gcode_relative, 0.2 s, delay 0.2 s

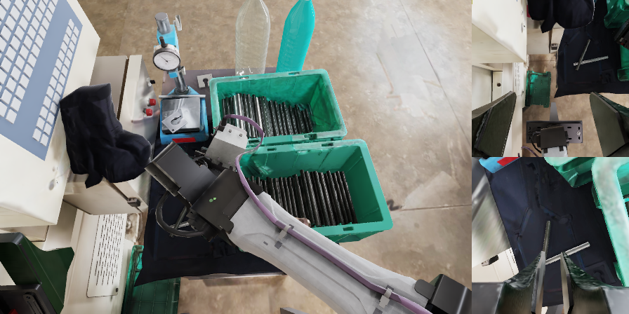R 313 46 156, 64 2 -77, -30 -91 -28, 18. L 155 234 369, 81 -1 -59, -1 -100 0, 87. Camera 107 -10 706, 43 -2 -90, -5 -100 0

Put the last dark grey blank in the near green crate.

T1 G91 G1 X-2.0 Y12.9 Z-25.1 A0.0 B0.6 C-1.1 S17.3
T2 G91 G1 X0.0 Y0.0 Z0.0 A0.0 B0.0 C0.0 S87.0
